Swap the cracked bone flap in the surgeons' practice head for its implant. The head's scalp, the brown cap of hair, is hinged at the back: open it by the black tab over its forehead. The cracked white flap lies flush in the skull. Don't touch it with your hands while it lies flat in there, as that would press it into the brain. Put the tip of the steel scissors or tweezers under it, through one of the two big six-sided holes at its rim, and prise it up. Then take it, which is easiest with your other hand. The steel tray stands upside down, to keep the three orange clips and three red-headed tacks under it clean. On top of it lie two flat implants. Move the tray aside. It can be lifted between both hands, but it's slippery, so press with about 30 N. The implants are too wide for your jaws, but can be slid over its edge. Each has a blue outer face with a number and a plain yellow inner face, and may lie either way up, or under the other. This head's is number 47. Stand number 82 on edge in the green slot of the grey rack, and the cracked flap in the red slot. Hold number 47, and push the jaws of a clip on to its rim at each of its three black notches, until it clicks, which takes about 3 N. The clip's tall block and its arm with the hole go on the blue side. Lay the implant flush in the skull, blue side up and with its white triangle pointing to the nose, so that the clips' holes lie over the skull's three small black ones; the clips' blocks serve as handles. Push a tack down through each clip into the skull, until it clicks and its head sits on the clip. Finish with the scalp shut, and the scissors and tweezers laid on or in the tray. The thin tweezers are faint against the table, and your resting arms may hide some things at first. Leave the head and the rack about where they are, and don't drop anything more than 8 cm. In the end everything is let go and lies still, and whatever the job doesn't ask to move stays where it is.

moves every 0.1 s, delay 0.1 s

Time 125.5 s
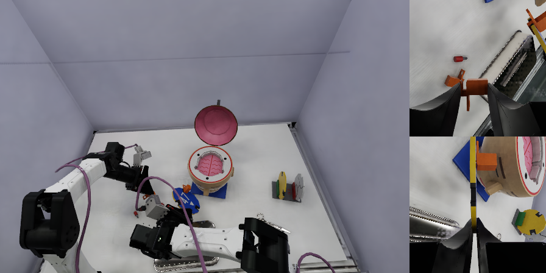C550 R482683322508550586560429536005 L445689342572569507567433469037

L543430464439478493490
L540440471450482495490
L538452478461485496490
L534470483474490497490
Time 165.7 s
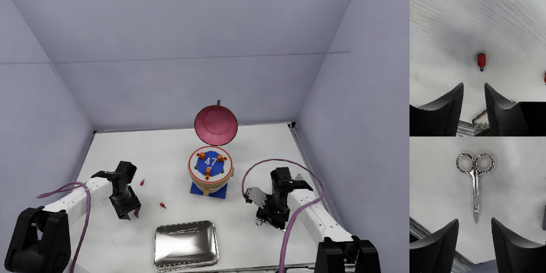C550 R564703318485599507542500591045 L423707327488599509580504560030

L500493509505498498500
L501497506
L501499503
L501499502
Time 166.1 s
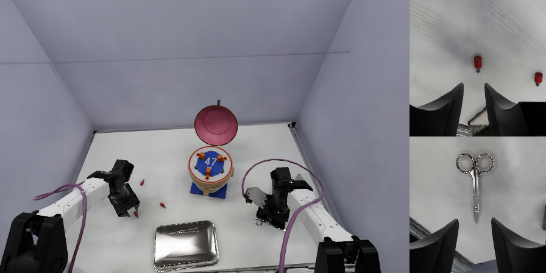C550 R564703318485599507542500591045 L422705329489598514579500562030

L502499502
L502499502
L502499502
L502499502
L502500501
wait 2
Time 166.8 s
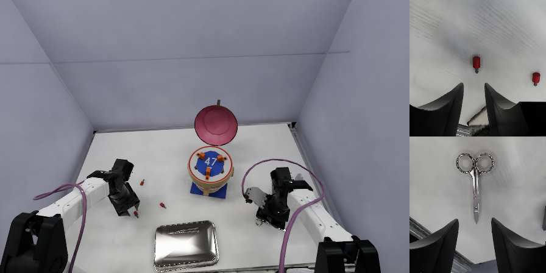C550 R564703318485599507542500591045 L423704330489598515579499562030

hold
hold
R497512507501502497485 L503505495489502492494
R494524514502503493485 L505508491479503485494
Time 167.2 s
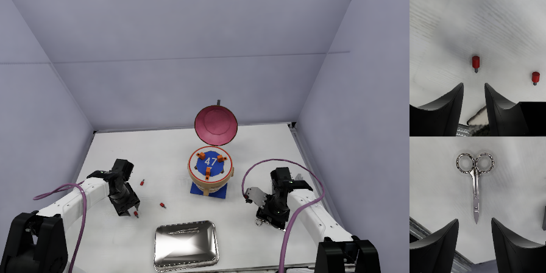C550 R564703318485599507542500591043 L423704330490599514579499562029

R491532512500502493489 L503513494472503480495
R492532510500501494500 L500516492469503478500
R497525507501501496500 L500519494474503482500
R500520505501501497500 L499521497481503486500
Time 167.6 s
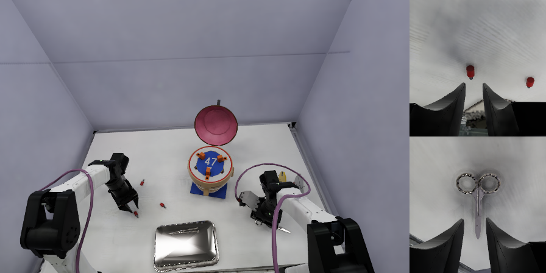C550 R561711319490599503542502591030 L422708333505600498577498564024

R501511504 L501519493488503492500
R501505505 L502517489492503495500
R500500505503501499492 L502510488494503497500
R500499504502501500492 L502506489496502498500
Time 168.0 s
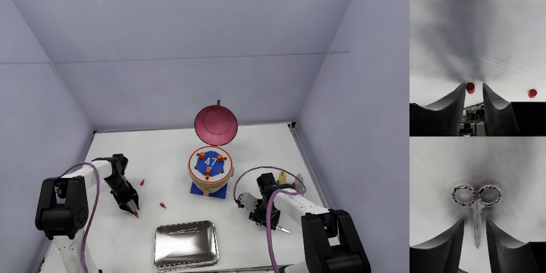C550 R560716319492600503542501591029 L421716335515598484577499564024

R500499502502501500494 L501505489496502498500
R501499502 L501503490496502499500
L500503489496502499500
L500503489496502499500
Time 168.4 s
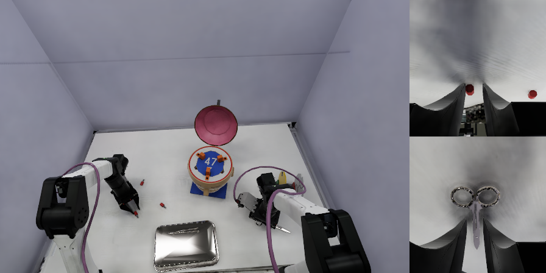C550 R560716320492600503542500591022 L422716335515598484577498563024

R501499500500500500493 L500503489496502499500
R501499500500500500493 L500503490496501499500
R500499500500500500494 L500502491496500499500
L500502492497500500500
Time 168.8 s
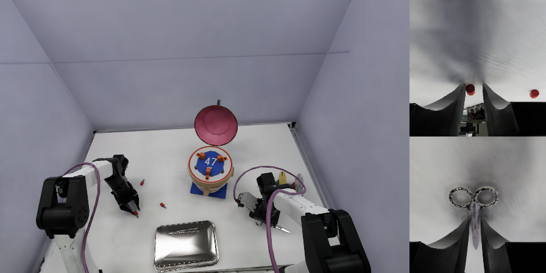C550 R560716320492600504543500590016 L422716334516597483578498562024

L499502493
L499502495
R500499500500500500485 L499502498
R500499500500500500485
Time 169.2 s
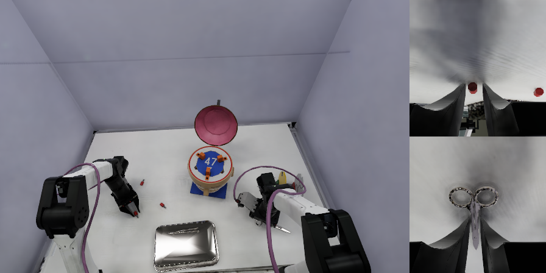C550 R560716320492600504543500590012 L422717332517597480578499562024

R500499500500500500491 L499501502
R500499500500500500492 L499501502
R500499500500500500492 L499501502
L499501502
L499501502
L499501502
L499501502
L499501502
L499501502
L498501502
L498501502
L498501501
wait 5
L499501501500500501484
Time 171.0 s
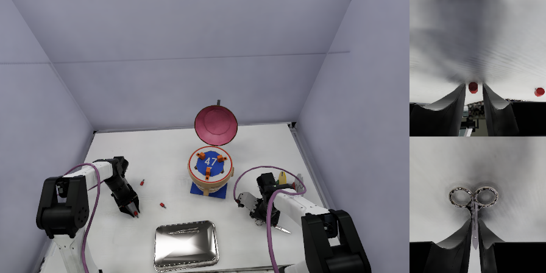C550 R560716320492600504543500590009 L422717332517596480578499562024

L499501501500500501484
L499501501500500501489
L498501501
L498501501
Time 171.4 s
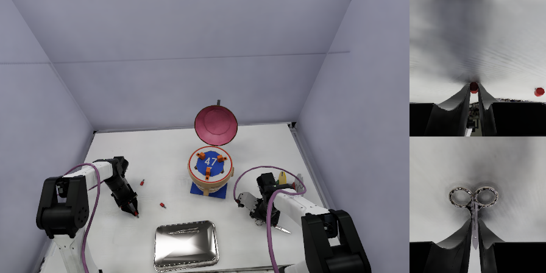C550 R560716320492600504543500590009 L422717332518596480578499562011

hold
L498501501500500501489
L498501501500500501489
L498501501500500501489
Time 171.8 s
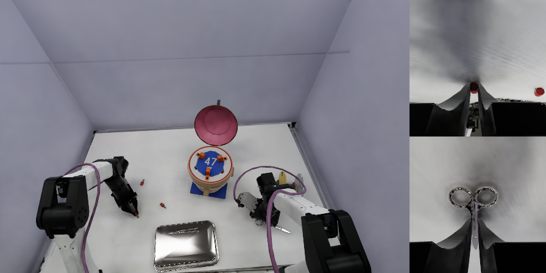C550 R560716320492600504543500590009 L422717332518596480578499562011

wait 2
R500487496498500500492 L501486499499502500490
R499474490495500499492 L503472496499503498490
R488460491496499499492 L515458510508513490490
R477453492496498499492 L529444524517521479490
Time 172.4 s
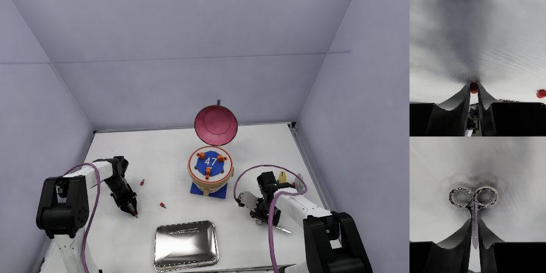C550 R560712320492600503543501590009 L421716331515597479579501561011

R455453488496492499492 L547432538529532469490
R442455484495489498492 L560424544537539463490
R431459479496486498492 L567419542541544461490
R428462478497487498492 L569417543544546460490
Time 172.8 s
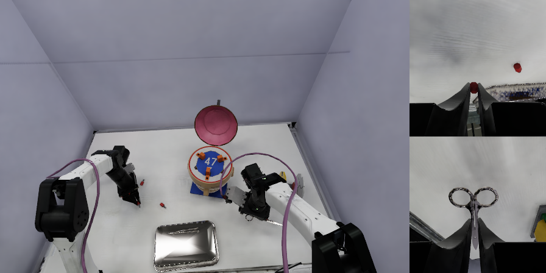C550 R545697319491600504530499595009 L428705341526596495590478537011

R426473478497488498492 L571417544546547462490
R423483480497489497492 L572415544549548462490
R421498480497490497492 L575414545551548464490
R419507481498490497492 L578414544553549464490
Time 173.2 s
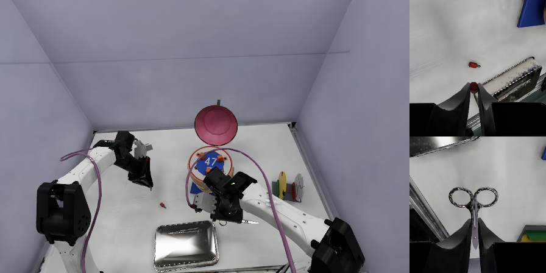C550 R518686313488599502511499599009 L443691355550586513586452486011

R420515477499491498492 L581418544553549465490
R421519474500492498492 L584426543553549466490
R428523471501493499492 L585433536552549467490
R434525471501493500492 L585433529553549468490
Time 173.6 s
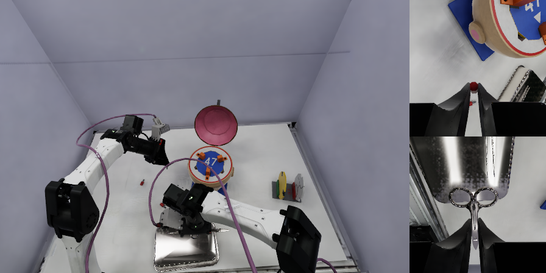C550 R494689303490599498496501600009 L463675371573564522559455433011

R453526480501496501492 L579432520551545469490
R467526488502498501492 L573431513550542470490
R481526497 L556447503539533475490
R487526500 L541462498529526479490
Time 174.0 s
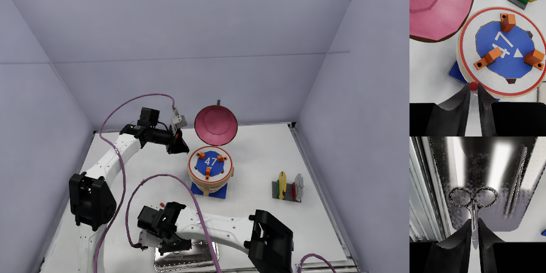C550 R480695295490599497489502599009 L483668382589542516525483405011

R493529501501500500492 L525478491517519484490
R499533498500500498492 L515488487510515488490
R502530497500499496492 L510489484505513490490
R502524498500499497492 L509485483504512491490
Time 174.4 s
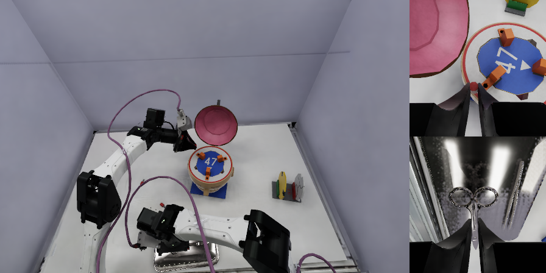C550 R479699295489599498490501599009 L488669384593535512514496401011

R500517498 L509477484504511490490
R500514499 L509475484504511490490
R501513498 L509475484503511490490
R501513498 L509472484503511490490
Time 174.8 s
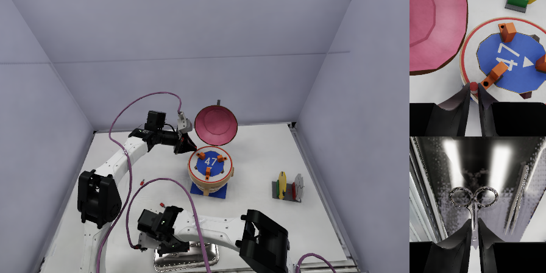C550 R478701295489599498490501599009 L489671384593534512513497401011

R502512498 L508473484503510491490
R502510499 L507475486503509492490
R501505500 L505478488502507494490
L504480489502506495490
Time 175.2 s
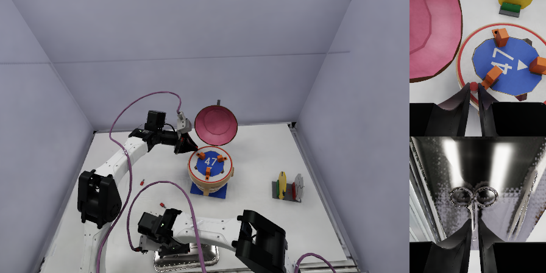C550 R479704295491600498489501599009 L490669382595530507508497400011

L502483492502504496490
L500486495502502498490
L500491498
hold
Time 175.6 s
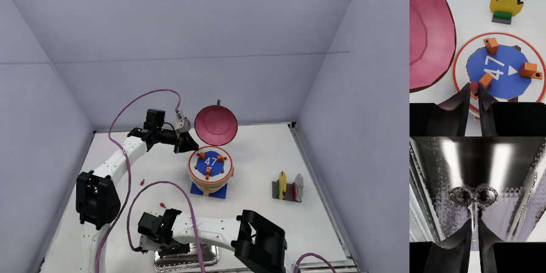C550 R479705295491600498489500599009 L491664380597526503504500400011

L500504502
L499506502
L500505502
L500505502
L499505502
L499505502
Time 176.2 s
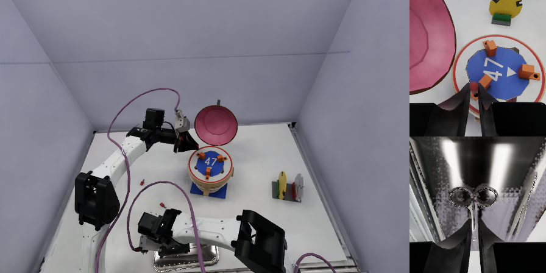C550 R479705295491600498489500599009 L491663379597526503503500400011

L500505502
L500505502
L500505502
L500505502
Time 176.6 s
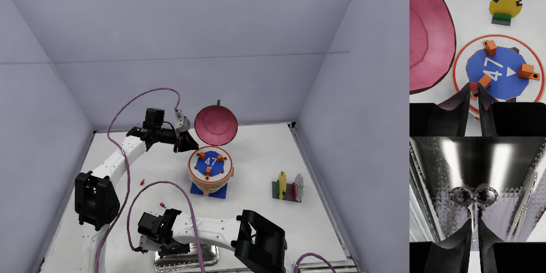C550 R479705295491600499489500599009 L491663379597526503504500400011

L500504501
L500504501
L500504501
R499499500500500500526 L501507500
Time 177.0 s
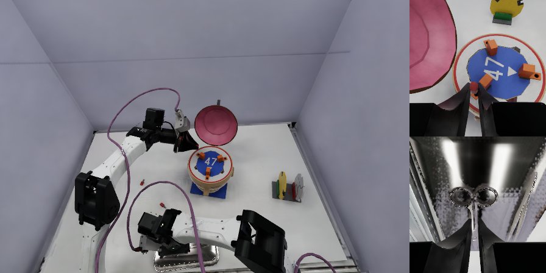C550 R479705295491600499489500599009 L491663380596526504504500400011

R499499500500500500526 L502510500
R499499500500500500523 L503511500
L502514499
R504486499499500498500 L501516499
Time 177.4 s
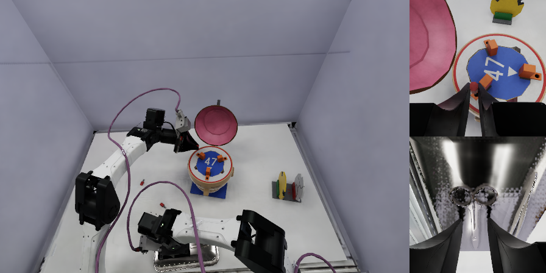C550 R479705295491600499489500599034 L491663380596526504504501400011

R509472497498500496500 L500519499
R508458497499500497500 L500515499
R508451497 L500511499
R516447505499505502500 L500509499
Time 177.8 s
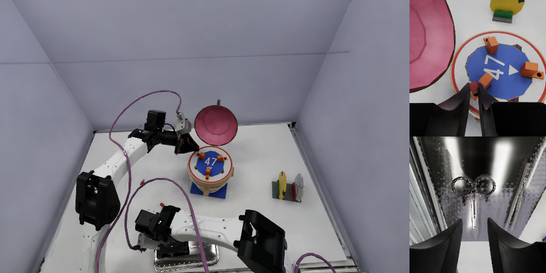C550 R479700295492600498489501599034 L491666380596527504504500400011

R525443514499509505500 L500509499
R549442523500517509500 L499509499
R566442530500523511500 L500508499
R582449525500527513500 L499507499
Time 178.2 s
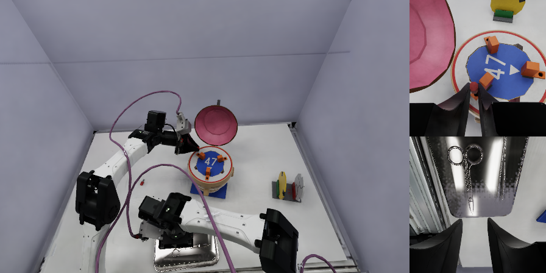C550 R485683300487599500497499600034 L491667380596527504504500400011

R590458514499528512500 L500503499
R590472499499528512500
R587480490500529513500
R581490486502532515500
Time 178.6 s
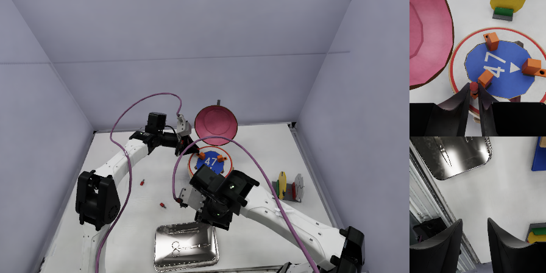C550 R513668308474596510527497596034 L491669380596527504504500400011

R574495487505535518500 L500498500
R564501498510539520500
R555504510514543521500
R547502528518544520500
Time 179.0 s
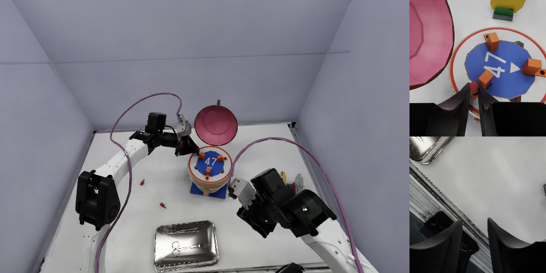C550 R539665305467589531563496578034 L491669380596527504504500400011

R544498542522545519500 L500498499
R547493548523542516500
R551491549524541513500
R544491537519531509500
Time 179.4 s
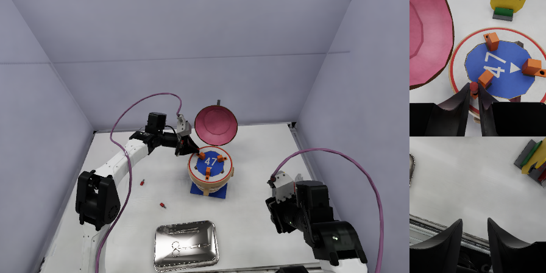C550 R557665313478576562593497537034 L491669380596527504504500400011

R534493527516522506500
R517495518511511504500
R507498513507505504500
R500498511505501503500
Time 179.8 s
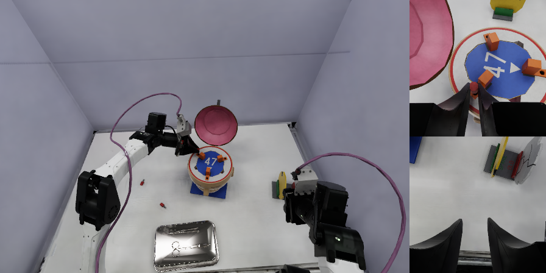C550 R567664319492568573599498512034 L491669380596527504504500400011

R499499510504500503500
R500499509504500502500
R500499508504500502500
R500500507503500501500
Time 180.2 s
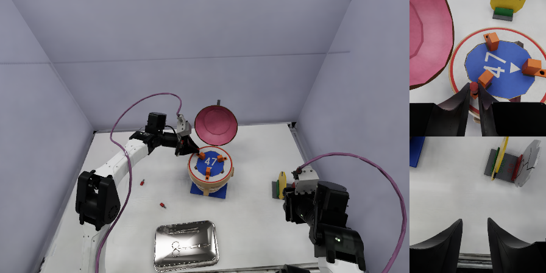C550 R567664320492566575599499512034 L491669380596527504504500400011

R500500505
R500500503
hold
hold
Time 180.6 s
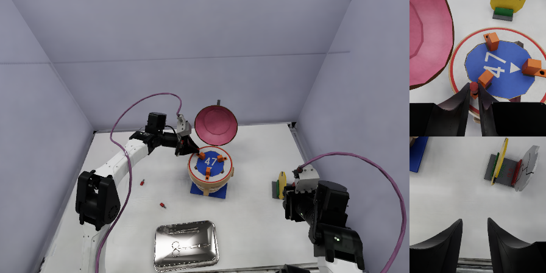C550 R567663321491564576599500512034 L491669380596527504504500400011

hold
R500501499
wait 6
L500501500
L500504501
L500506501
L500509501
L500512500
L500514500
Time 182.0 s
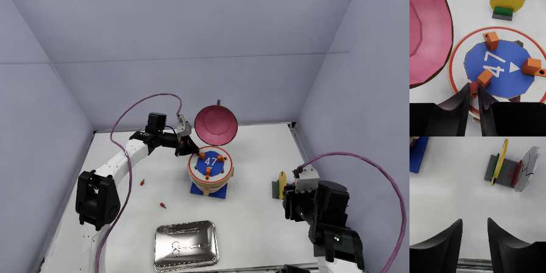C550 R567663322491564576599500512034 L491670379596527504504499400011

L499521501499499501490
L498527500496498502490
L497531499494498504490
L495535497491497506490
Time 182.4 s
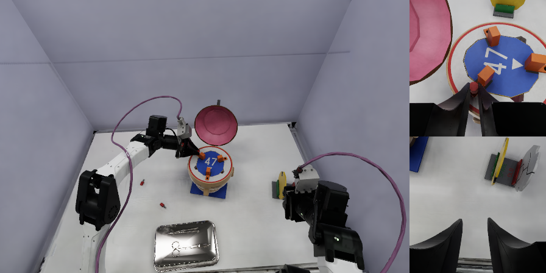C550 R567664321491564576599500512034 L491672379596527504504500400011

L495532497491497506490
L494533497490497506490
L494532497490497505490
L494530496491498505490
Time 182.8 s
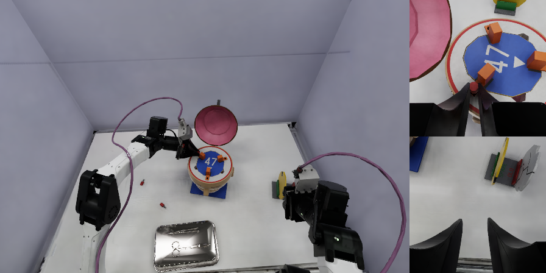C550 R567664321491564576599500512034 L492674379596528505505500400011

L496522497493499503490
L497514498495500501490
L498509498497500500490
L499505499498501500490
L499505499
L499505499
L499505499
L499506499
L499505499
L499505499
L499505499
L499505499
L499505499
L500505498
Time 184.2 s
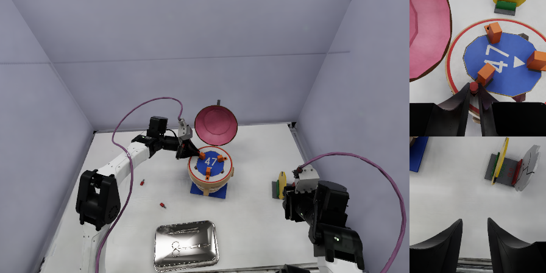C550 R567664321491564576599500512034 L492674379596528505505500400011

L500505498
L501504498
L500504498
L500504499
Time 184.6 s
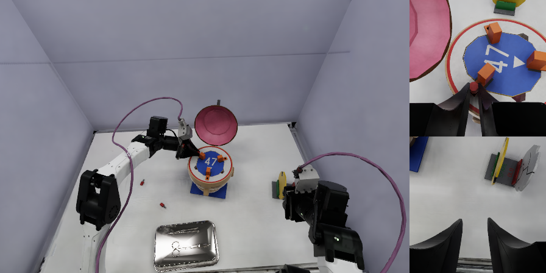C550 R567664321491564576599500512034 L491674379596528504505500400011

L500504499
L500504499
L500504500
L499504500
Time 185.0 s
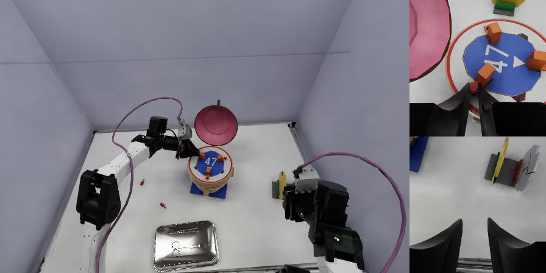C550 R567664321491564576599500512034 L491674379596527504504500400011

L499504500
L500504500
L500504500
L500503500
L499503500
L499503500499499500514
L499503500499499500507
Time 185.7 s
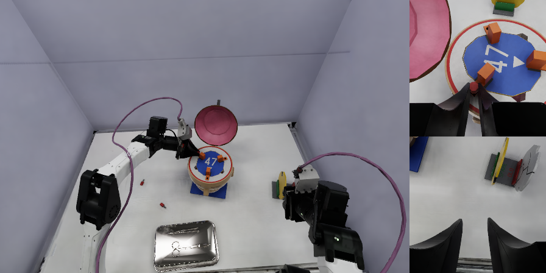C550 R567664321491564576599500512034 L491674379596527504504500400011

L499503500499499500506
L499503502
L499503502
L499503502
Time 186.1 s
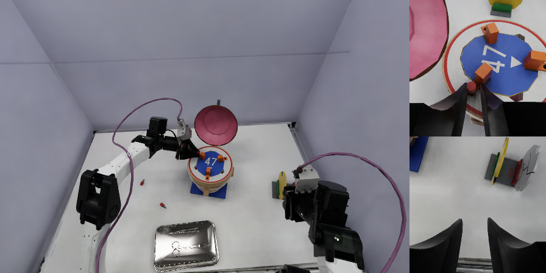C550 R567664321491564576599500512034 L492674379597526502503498400018

L499503502
L499503502500498502500
L499503502500498502500
L494493499498498503500
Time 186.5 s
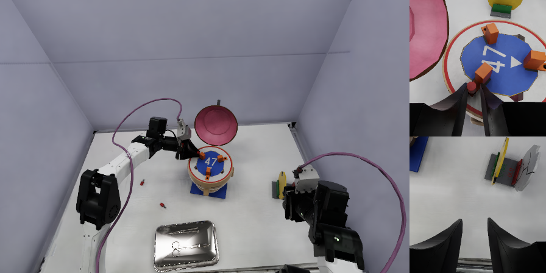C550 R567664321491564576599500512034 L492674379597525502503498400018

L488484497496499503500
L484471497496498504500
L481459496496498503500
L478457492488492506510
L478454490482486507510
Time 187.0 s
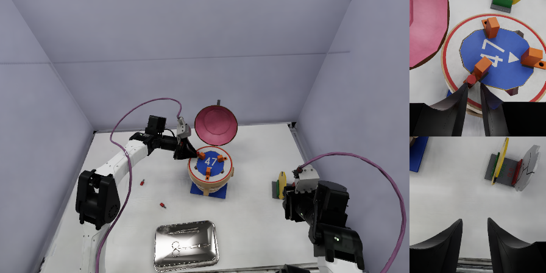C550 R567664321491564576599500512034 L488674377594533503508488401019

L479460483476478511508
L477468474470472514500
L474476466467467516500
L473483462465464516500
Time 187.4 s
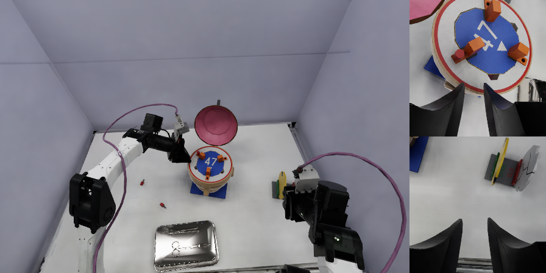C550 R567664321491564576599500512034 L481674371587549509531461414027

L474489464466461517500
L476492466468459517500
L477497470472457517500
L477500473474455518500
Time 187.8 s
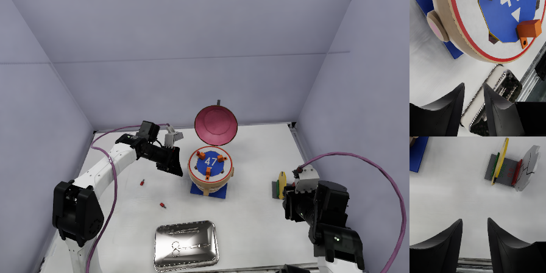C550 R567664321491564576599500512034 L473679358571569512564444448027

L477504479478453519500
L478507485481451520500
L478512490486449521500
L477515494489447522500
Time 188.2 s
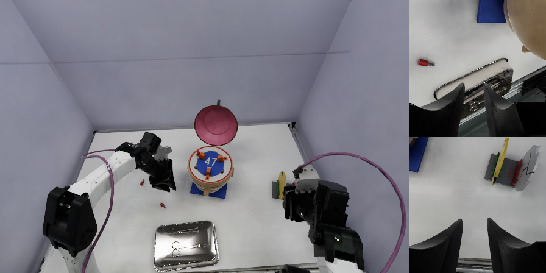C550 R567664321491564576599500512034 L464689345541591510590458507027

L476516500495446523500
L475517505499445524500
L477515507505451523500
L479513508508456521500
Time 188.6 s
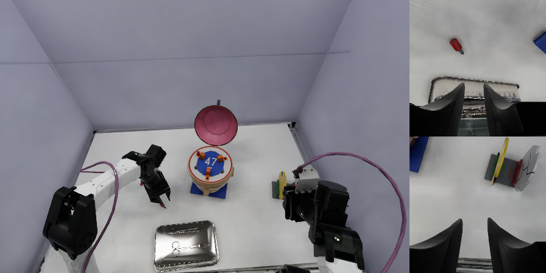C550 R567664321491564576599500512034 L456699339513599506586486549027

L486507509508469515500
L492502510508478510500
L499495514508488504500
L502494513507493501500
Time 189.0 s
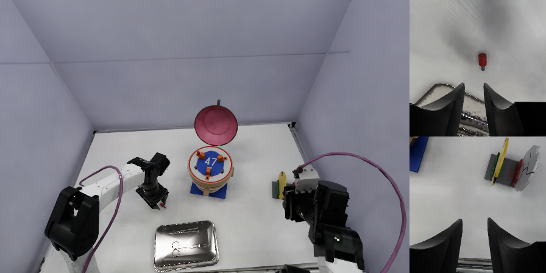C550 R567664321491564576599500512034 L449706336488599506564503577027

L505493513506497499500
L506492512506499498500
L507492512505500498500
L508492512505501498500
